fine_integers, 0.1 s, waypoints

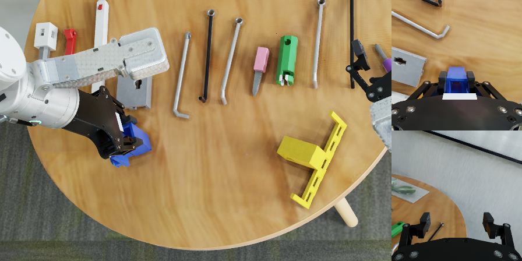R 585 -224 141, 95 29 -9, 30 -91 29, 70. L 505 105 62, 7 -17 -98, -92 -39 0, 24. Camera 309 -208 715, 28 31 -91, 10 -95 -29
58464,-22398,14126,-22159,-6748,-21200,6960,50513,10472,6153,25292,-16660,2314,2410

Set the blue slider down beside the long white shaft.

58464,-22398,14126,-22159,-6748,-21200,6960,50565,10728,6096,25415,-16512,2349,0
